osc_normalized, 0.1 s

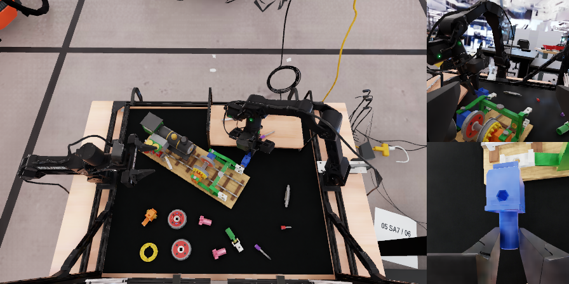R 93 -128 67, -49 2 -87, 51 82 -26, 15. L 6 222 233, 4 -99 12, -99 -3 10, 80. Camera -297 6 1043, 41 1 -91, 1 -100 -1

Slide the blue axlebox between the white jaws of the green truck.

[-0.004, 0.006, -0.007, 0.000, 0.000, 0.000, 1.00, 0.000, 0.000, 0.000, 0.000, 0.000, 0.000, -1.00]
